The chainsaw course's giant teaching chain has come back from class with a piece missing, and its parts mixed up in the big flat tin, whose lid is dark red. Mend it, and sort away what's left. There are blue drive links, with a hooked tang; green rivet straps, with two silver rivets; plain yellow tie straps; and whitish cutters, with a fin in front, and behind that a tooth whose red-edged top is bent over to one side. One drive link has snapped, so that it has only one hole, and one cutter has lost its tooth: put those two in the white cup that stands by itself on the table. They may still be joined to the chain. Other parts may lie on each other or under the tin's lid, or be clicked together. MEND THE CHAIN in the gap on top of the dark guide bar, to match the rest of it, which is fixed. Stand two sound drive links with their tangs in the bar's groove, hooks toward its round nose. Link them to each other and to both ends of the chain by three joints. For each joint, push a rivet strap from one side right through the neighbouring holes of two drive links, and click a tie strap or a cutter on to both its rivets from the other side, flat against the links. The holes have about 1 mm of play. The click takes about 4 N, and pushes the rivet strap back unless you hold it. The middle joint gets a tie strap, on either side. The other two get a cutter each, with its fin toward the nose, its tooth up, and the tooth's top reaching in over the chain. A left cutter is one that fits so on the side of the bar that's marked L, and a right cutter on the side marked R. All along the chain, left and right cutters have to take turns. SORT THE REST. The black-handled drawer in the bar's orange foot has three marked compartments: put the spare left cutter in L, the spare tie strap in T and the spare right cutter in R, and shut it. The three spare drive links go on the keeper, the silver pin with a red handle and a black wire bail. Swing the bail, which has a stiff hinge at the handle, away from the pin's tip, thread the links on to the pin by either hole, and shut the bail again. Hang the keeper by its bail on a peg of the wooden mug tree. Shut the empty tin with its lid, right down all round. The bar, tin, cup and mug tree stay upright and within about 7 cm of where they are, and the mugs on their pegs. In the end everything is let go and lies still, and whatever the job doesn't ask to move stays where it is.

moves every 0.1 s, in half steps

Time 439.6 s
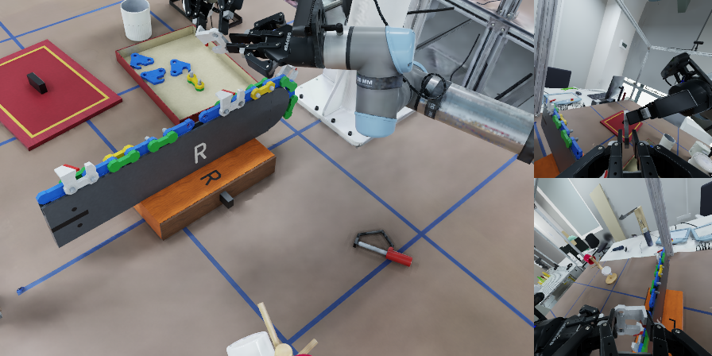C548 R477638456499557418420549535052 L485639455406520526519466592020

L490504502
L490504502
L490504502
L492504501
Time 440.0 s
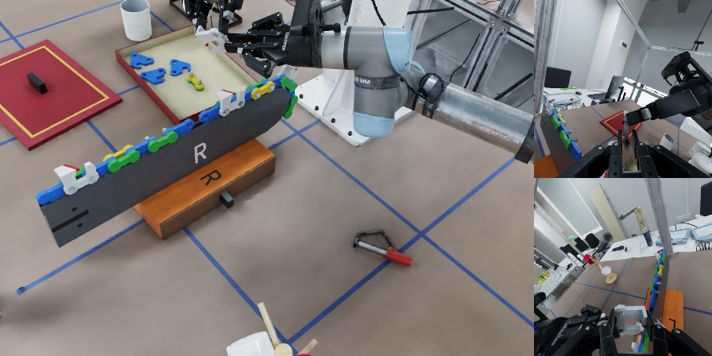C548 R477638456499557418420549535052 L484640456406520526519466592020

L490504499
L490504499
L489504501
L490504502
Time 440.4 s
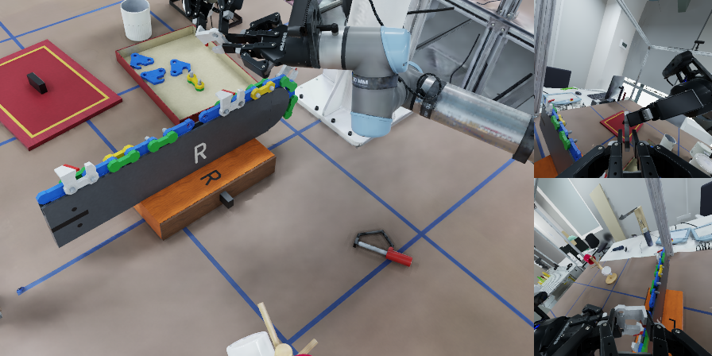C548 R477638456499557418420549535052 L483640456406520526519466592020

L490504502
L493502502
L494502500
L496502499500500500480
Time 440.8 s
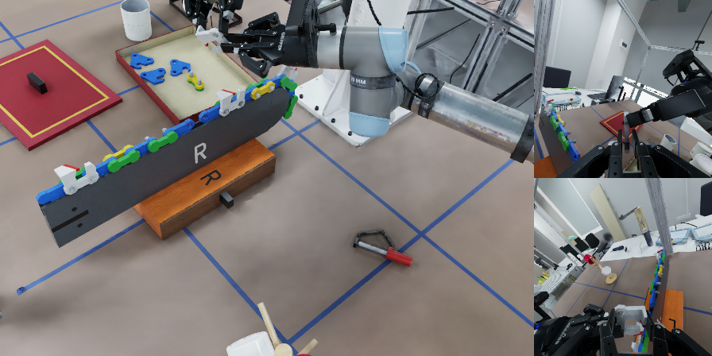C548 R477638456499557418420549535052 L482640456406520526519466592020

L498502499500500500480
L498502499500500500480
hold
L500500500500500500491
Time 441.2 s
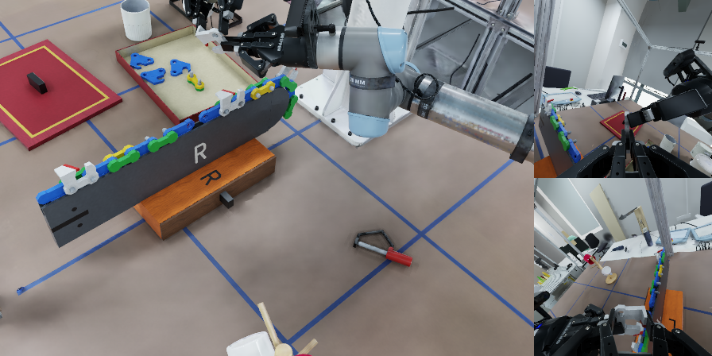C548 R477638456499557418420549535052 L482640456406520526519466592009

L500500500500498500491
L500500500500498500491
hold
hold
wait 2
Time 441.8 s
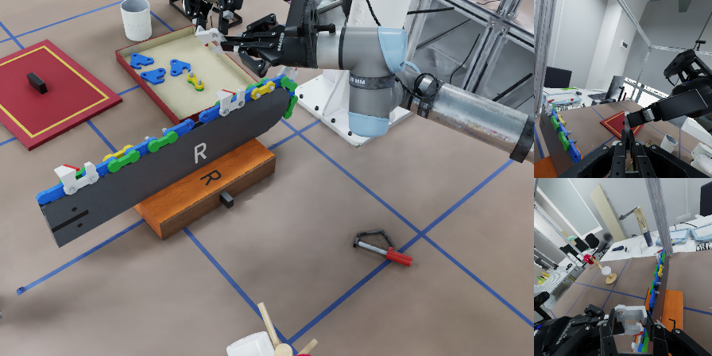C548 R476638456499557418420549535052 L482640456405520526518466592009

hold
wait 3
R500500500500500500514
R500500500500500500511
R500500500500500500511
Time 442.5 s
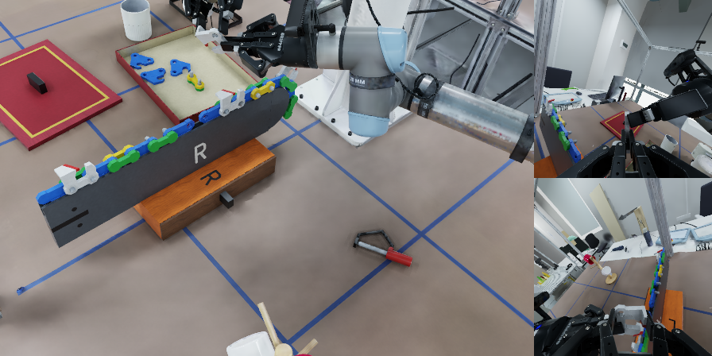C548 R476638456499557418420549535052 L482640456405520525518466592009

R500500500500500500511
R500500500500500500511
R500500500
hold
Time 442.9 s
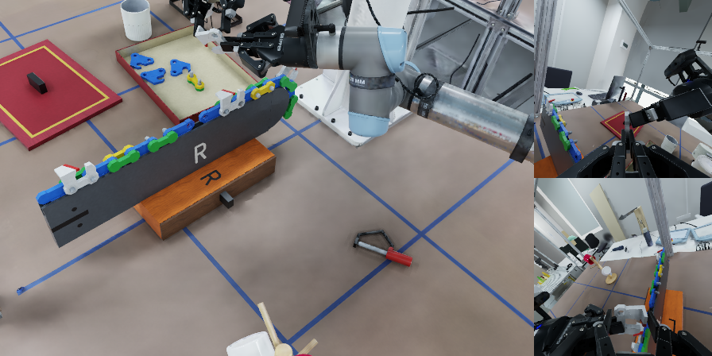C548 R476638456499557418420549535063 L482640456405520525518466593009

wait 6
R502496507
R501492514
R501490514
R500488518
R501486520
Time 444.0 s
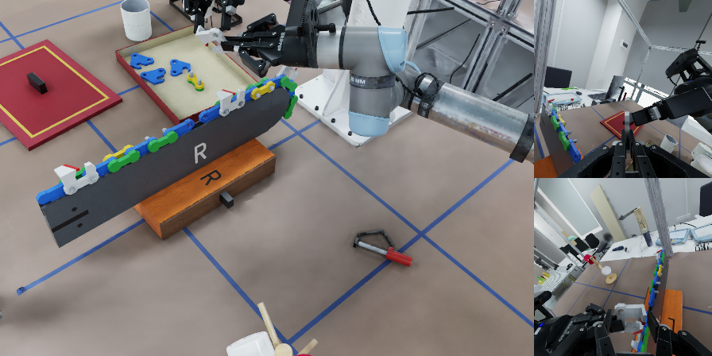C548 R477637457499557418420549535063 L482640456405520525518466592009

R501486520
R501486520
R500486518
R500488518
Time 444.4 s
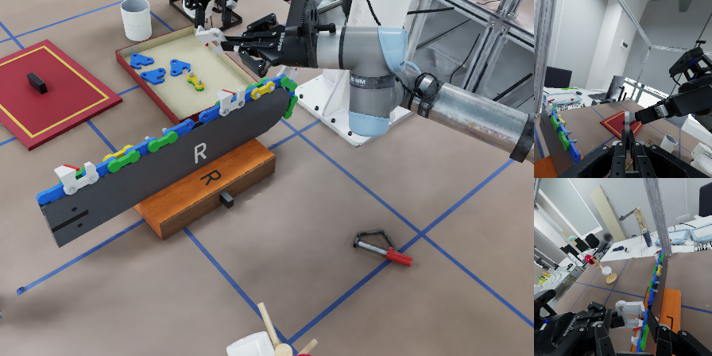C548 R477635460499557418420549535063 L482640456405520525518466592009

R500488516
R499490513
R499494510505502486500 L498500499486504504491
R500496506511504469500 L498500499471508509491
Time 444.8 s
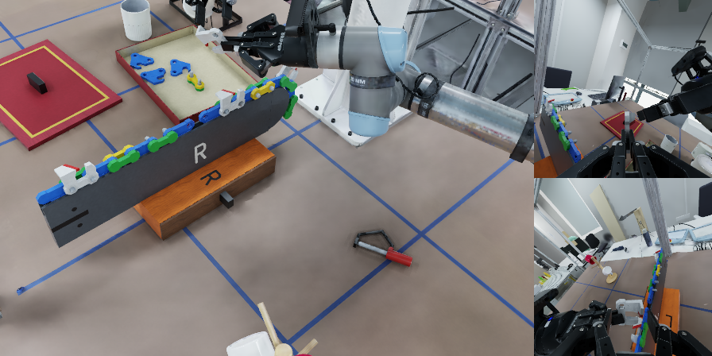C548 R477634461500558418421550536063 L482640456405520526518468593009

R499498504515506455500 L497500500457512513491
R499498502519508445500 L496498499447514515491
R497500500520508441523 L496496499443514517491
R497500500521510439523 L496496499440516517491
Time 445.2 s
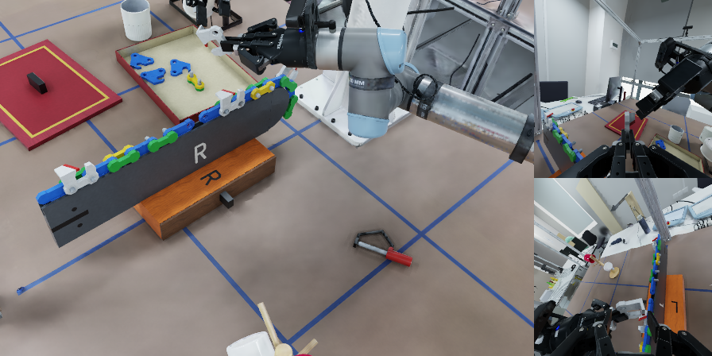C548 R477634462510562422434563542063 L481641456406520527525488596009

R497500500524510439523 L496496499440516517491
R497500500527512439523 L496496499437516517491
R497500500528512440513 L496498499439516518491
R496498502531512440500 L496498499439514518491
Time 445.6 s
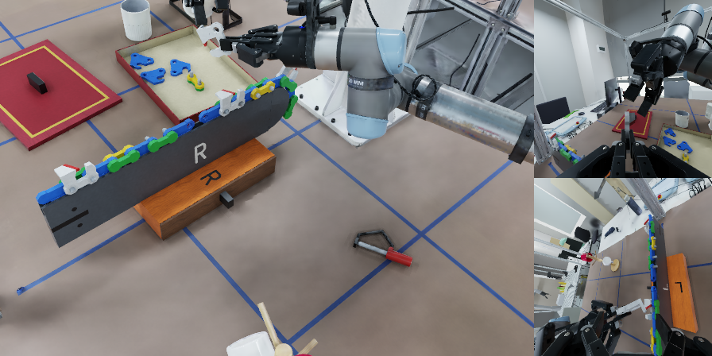C548 R477634462523566429454572552086 L481640456406520528531515594009

R496498502533512441500 L494498498439514518491
R496498502534512442500 L496498499439516518491
R496498502536512444500 L496496499439516518491
R496498502537512445500 L496496499439516518491
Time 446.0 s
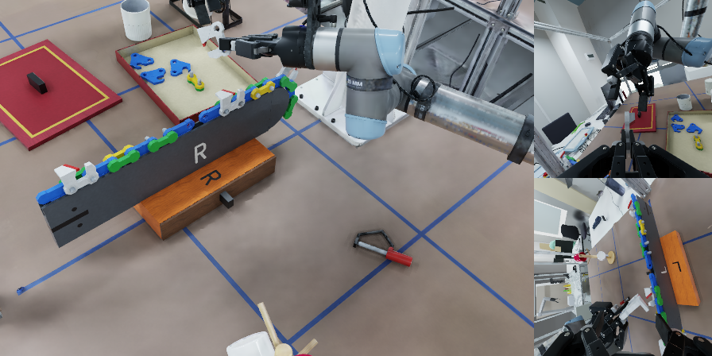C548 R476634462537568437475573564086 L481640456406521529535540585009

R497498500539514446500 L496496499439516518491
R497496500540514448500 L496498499439516518491
R497496500542514449500 L494498498439516518491
R496496502543512450500 L494498498439516518491
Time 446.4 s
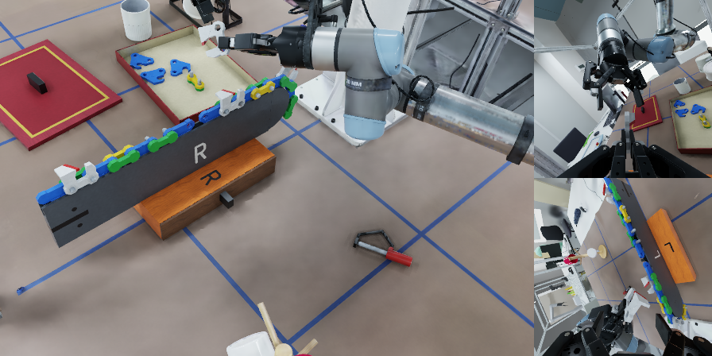C548 R476634462547568444493566575086 L480640456407521530536560571009

R496498502533510462500 L494498498438516520491
R496498502522506474500 L496498499438516520491
R497498500513504485500 L496498499439516521491
R497498500507502492500 L496498499440516520491
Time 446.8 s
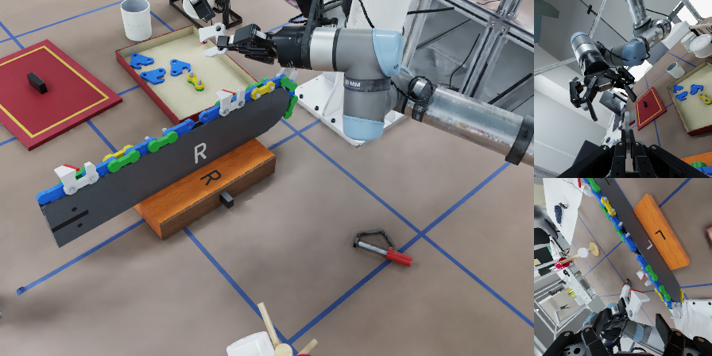C548 R476634462556567451505556583086 L480640456407521531534581548009

L496498499440516520491
L496498499440516520491
L496498499439516521491
L496498499439516521491
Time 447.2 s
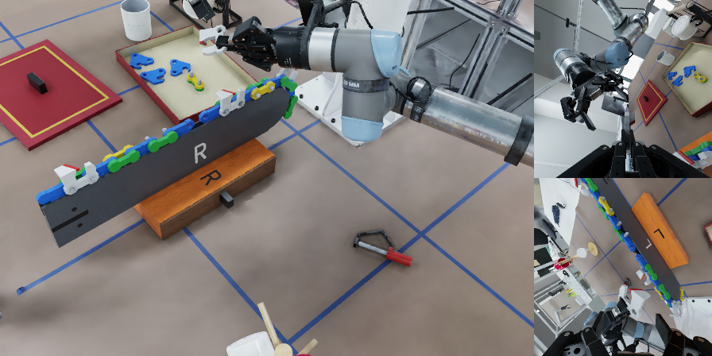C548 R476634462556567452506554584086 L480640456408521532529593524009

L496498499439516521491
L496496499439516521491
L496496499439516521491
L494496498439516521491
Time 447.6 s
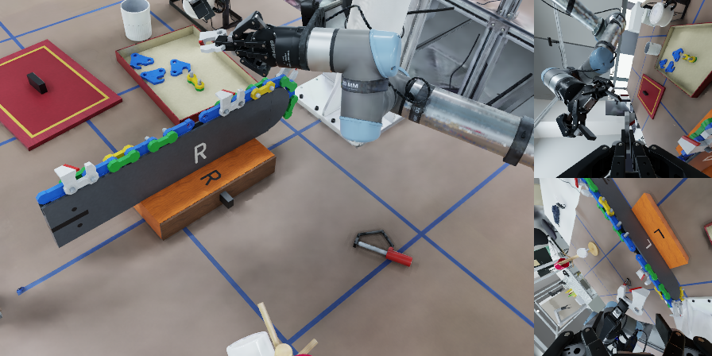C548 R476634462556567452506554584086 L479640456408521532522598497009

L494498498439516521491
L494498498441516523491
L496498499441516523491
L496498499441516523491
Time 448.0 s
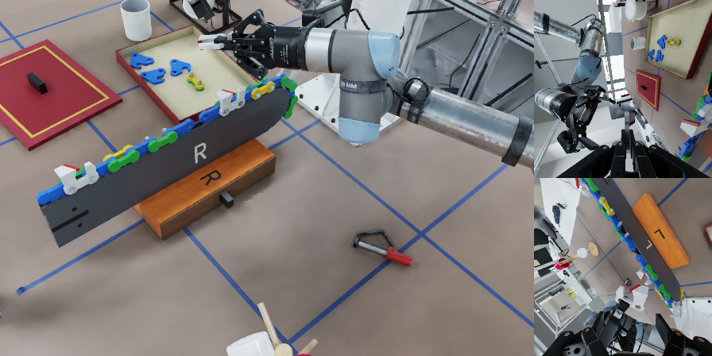C548 R476634462556567452506555583086 L479640456408521533513596475009

L496496499441516523491
L496496499439516521491
L496496499454512516491
L497498500470508511491
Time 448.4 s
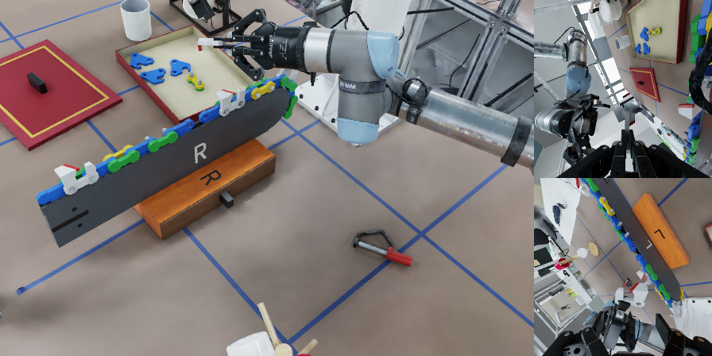C548 R476634462556567452506555583086 L478640456408522534502586450009

L498498499482504505491
L498498499492502503491
hold
hold
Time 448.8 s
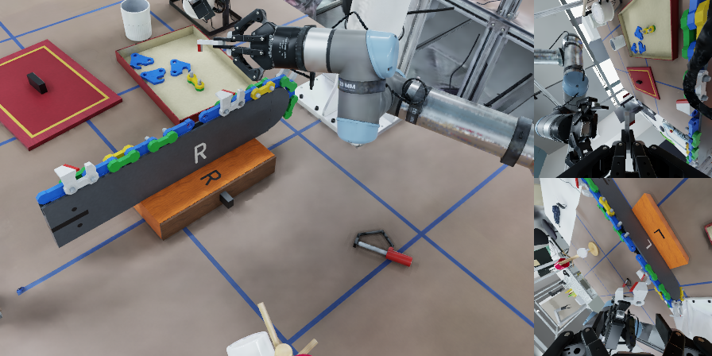C548 R476634462556567452506555584086 L478640456409522534500583445009

hold
hold
hold
hold
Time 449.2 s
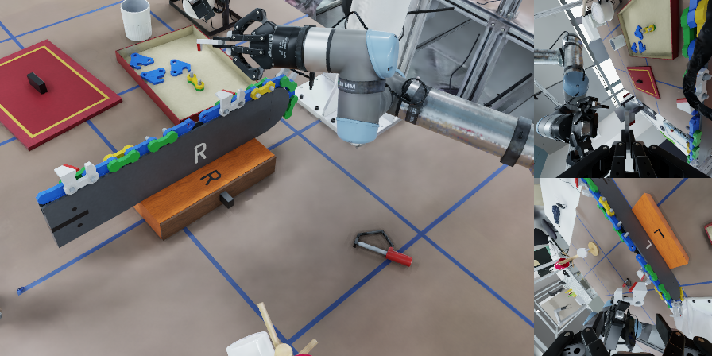C548 R476634462556567452506555584086 L478640456408521534499583445009

hold
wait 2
R504506495500500497490
R509512492500500497490
R512516489500500494490
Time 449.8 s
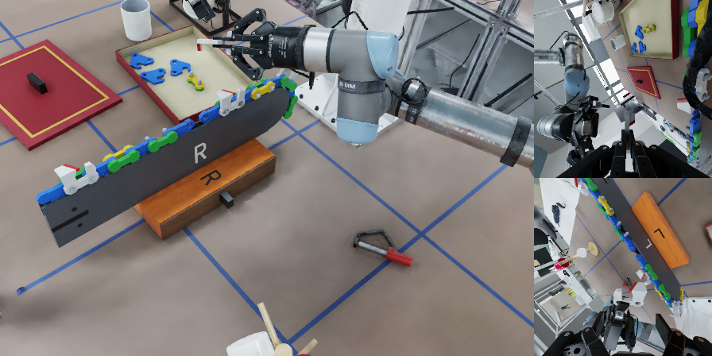C548 R476635462557567452506555584083 L478640456408521534499584445009

R513516488
R515516486
R515516486
R513514488
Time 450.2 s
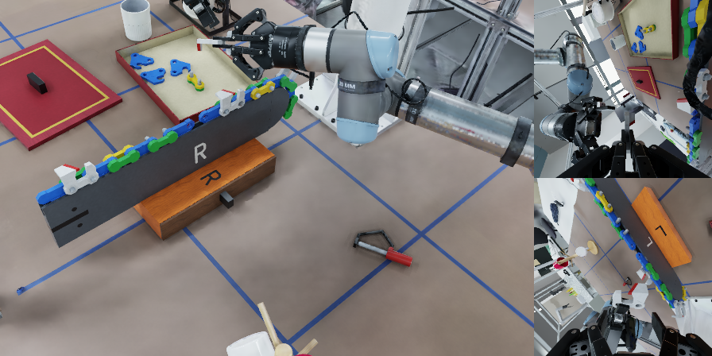C548 R478637461558566452507555584076 L478640456408521534499584445009

R512514489
R511512488
R509512489
R509510489
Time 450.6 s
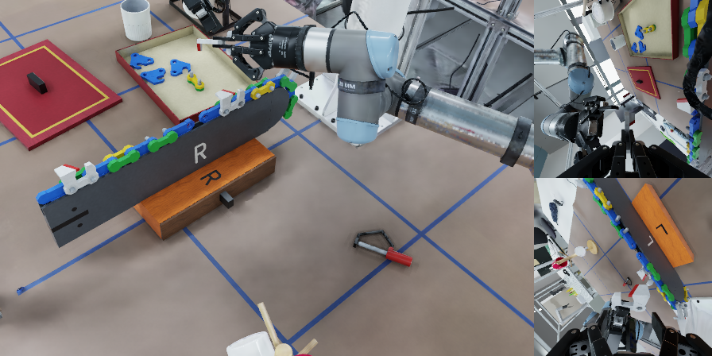C548 R479638459558566452507555584076 L478640456408521534499584445009

R508510491
R508508491
R507506492
R505506494
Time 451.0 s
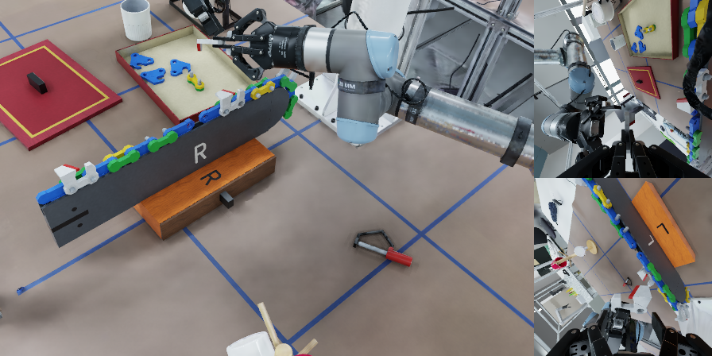C548 R480639459558566452508554584076 L478640456408522534499583445009

R505506494
R505506494
R505504494
R505504494
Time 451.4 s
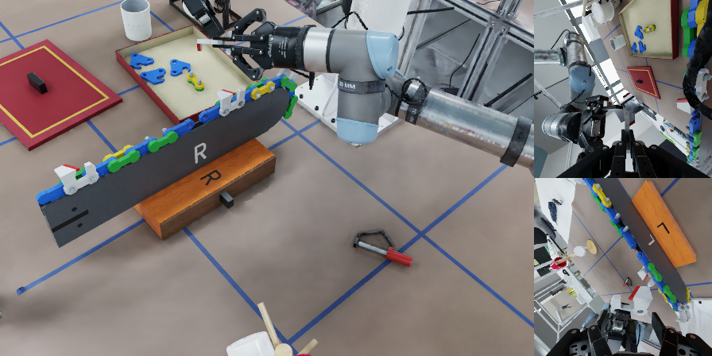C548 R481640458558566452508554584076 L478640456408522534499583445009

R505504494
R505506494
R505506494
R505506494
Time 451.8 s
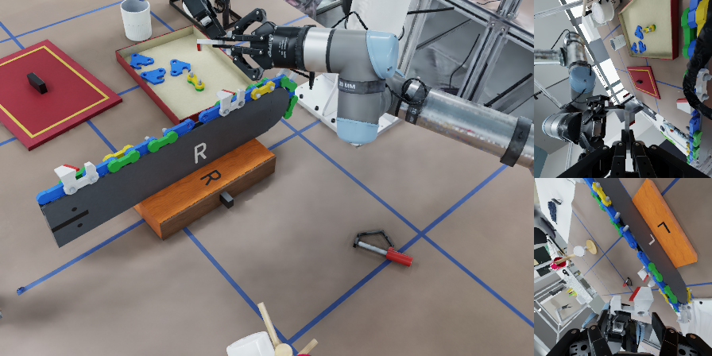C548 R481641458558566452508554584076 L478640456408522534499583445009

R505504494
R505504494
R504504495
R503502497
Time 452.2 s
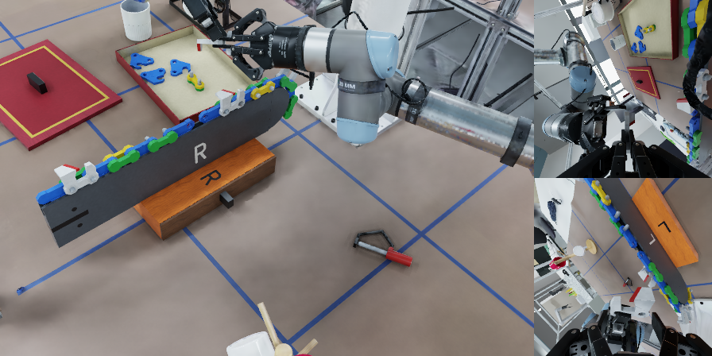C548 R482641457558566452508554584076 L478640456408522534499583445009

R501502498498500499460
R501500498498500499460
R501500498500502500460
hold
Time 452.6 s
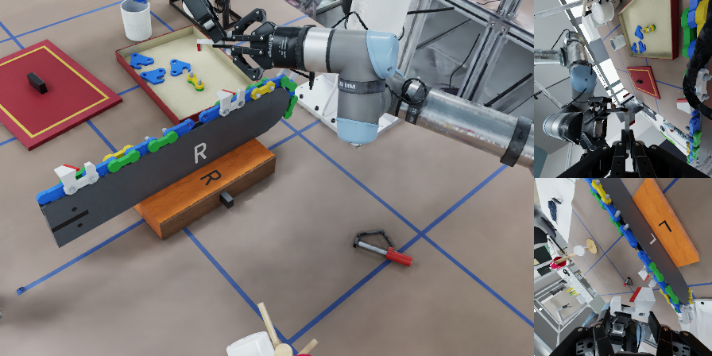C548 R482641457558565452508555583065 L478640456408522534499583445009

R500500500500502500460
R500500500500500500460
R500500500500500500460
R500500500500500500460
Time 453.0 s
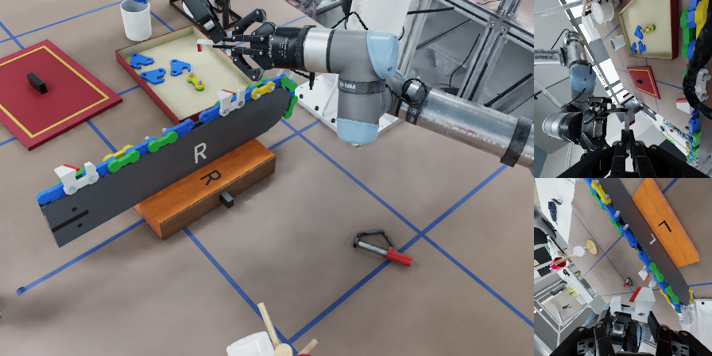C548 R482641457558565451508555583064 L478640456408522534499583445009

hold
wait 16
L499498502500500500514
L499498502500500500511
L499498502500500500511
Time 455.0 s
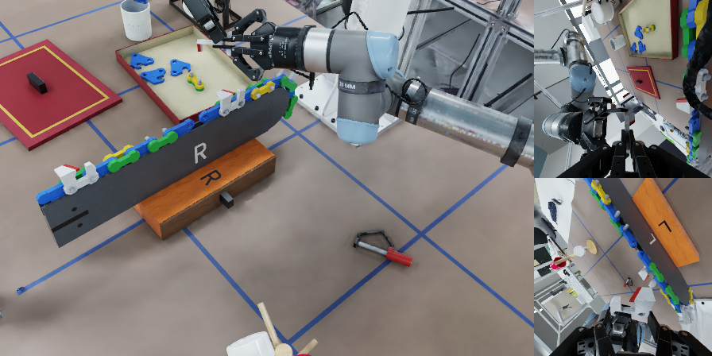C548 R482641457558565451508555583064 L478640456408522534499583445012

L499498502500500500511
hold
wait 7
L508500497
L518498495
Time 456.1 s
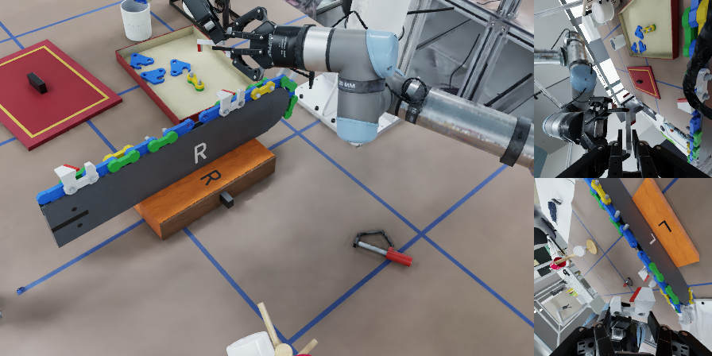C548 R482641457558565451508555583064 L478640456408522534499583445020

L526496491
L532494488
R490506496492492506490 L533494486
R481514494484484512490 L533494486
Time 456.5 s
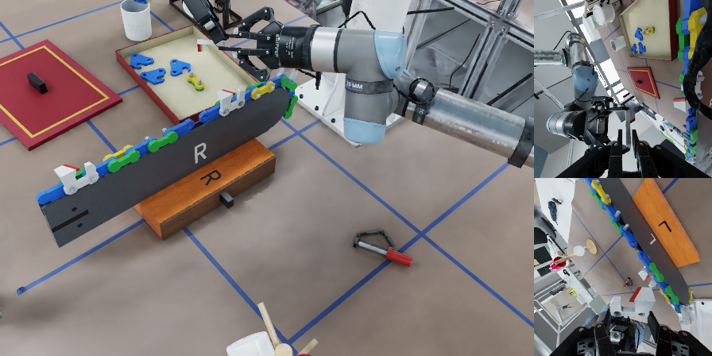C548 R482642457558565452507555583064 L482639455409522534499584445020

R478518494481482515490 L526496488
R473522492476478519490 L513504485509498492500
R471524493474476520490 L500512479517498486500
R470526492474476520490 L490520475527498481500
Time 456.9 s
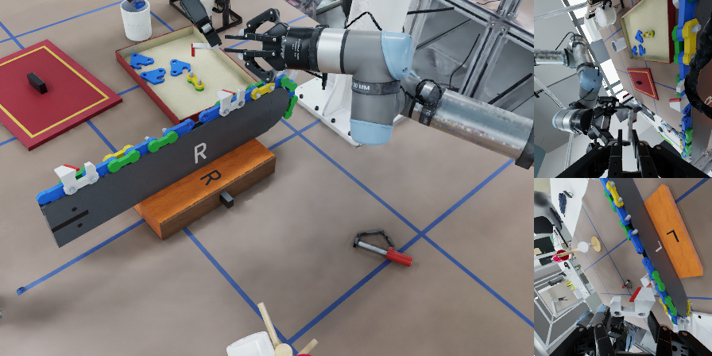C548 R479644456558565451495563578064 L484639453409523535501585448020

R467528492473474522490 L482524469531498477500
R467528492472474523490 L478530467535498475500
R467528492473474522490 L477528469535496475500
R467528492470474522490 L475528468535496475480
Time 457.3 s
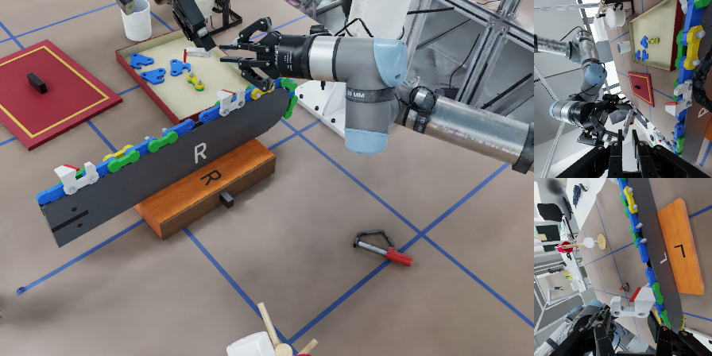C548 R476647455557565450481570569064 L481642450411527537511591460020

R467528492470474522490 L475528468536496473480
R467528492473474522490 L475526468535496475480
R467528492472474523490 L475528468536496473490
R467528492472474523490 L475528468536496473493
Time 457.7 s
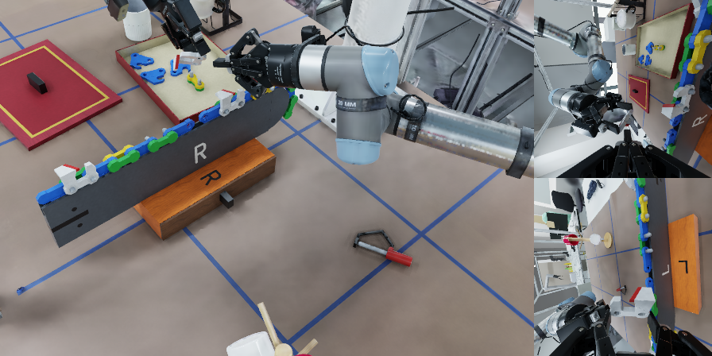C548 R472650454557564448467575557064 L479645447414530540521594475000

R470526492472474523490 L475528468535496472500
R468526491472474523490 L475528468535494472500
R468526491472474523490 L474528466535494472500
R469526489472474523490 L475526468533494471500
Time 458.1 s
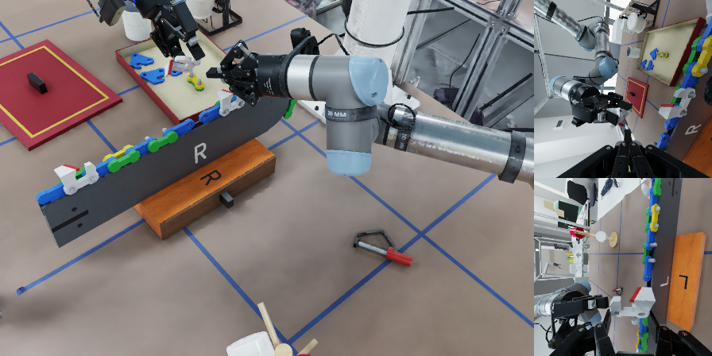C548 R468654453557563447454577544064 L476649443417534543533594489000

R469526489472474523490 L475526468533492471500
R469526489472474523490 L475528468533492471500
R469526489472474523490 L475526468532492472500
R469526489472474523490 L475528468533492471500
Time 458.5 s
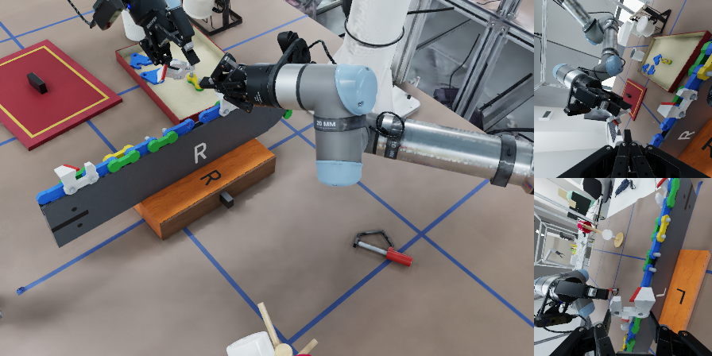C548 R465657452557563446443577529064 L473652440420538546544590503000

R471526488472474523490 L476528466533492471500
R471526488472476523490 L476526466533492471500
R473526485472476523490 L476528466532492469500
R473526482471474525490 L475528468532492469500
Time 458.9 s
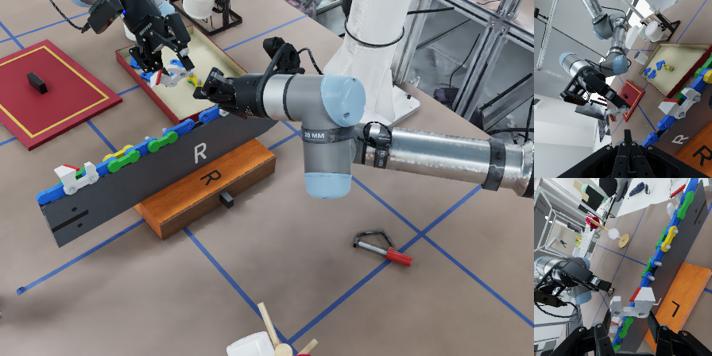C548 R462660451556562445433573514064 L470656436423541549555582517000

R475526483473476525490 L477528469532492469500
R476526479472474526490 L477530469530490468500
R476526479472474526490 L478532470530490468500
R479526479473476525490 L480532472528490468500
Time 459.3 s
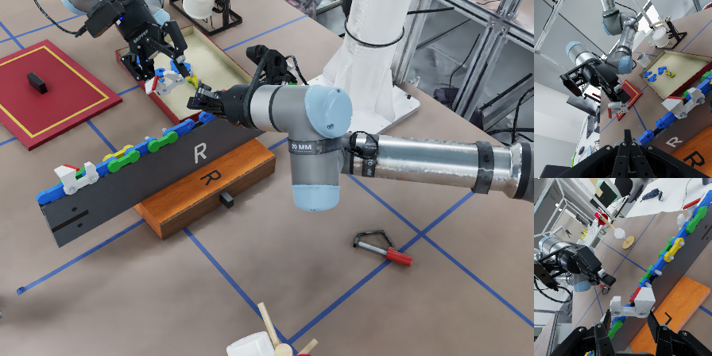C548 R459664449556561444425566498064 L467659433427545552564571529000

R479526476473476525490 L481534473529488467500
R480528474472476526490 L481536473529488467500
R481526476473476525490 L483536474528488468500
R481528476472474526490 L483536474528488468500
